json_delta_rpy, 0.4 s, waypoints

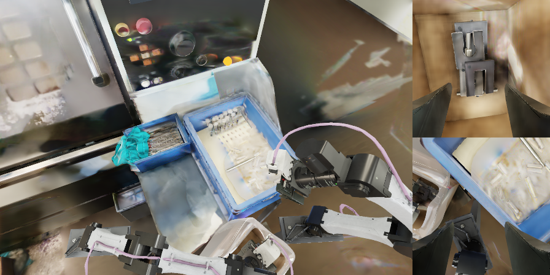R 93 -234 372, 20 53 -83, 94 -35 0, 62. L -110 -160 102, 27 -52 -81, -80 -58 10, 63. Camera -96 4 1068, 46 -2 -89, -6 -100 0

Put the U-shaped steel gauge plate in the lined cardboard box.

{"right": {"position": {"x": 0.0, "y": 0.0, "z": -0.1}, "rotation": {"roll": 0.1, "pitch": -0.1, "yaw": 0.0}}, "left": {"position": {"x": -3.1, "y": -11.9, "z": 112.4}, "rotation": {"roll": -7.2, "pitch": 1.5, "yaw": -0.1}, "grip": 0.74}}
